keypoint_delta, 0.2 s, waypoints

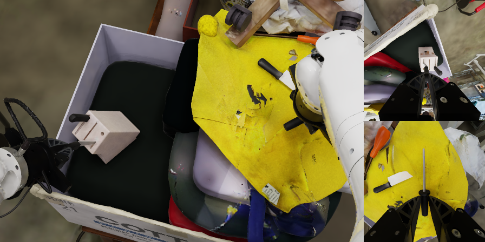R 216 814 373, 6 98 18, 43 14 -89, 15. L -222 887 343, 32 79 52, -74 -13 66, 11. Camera 1258, 0 91 41, 100 0 0

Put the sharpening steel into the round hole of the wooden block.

R500500500506502487493498513 L509522509509501493493498507
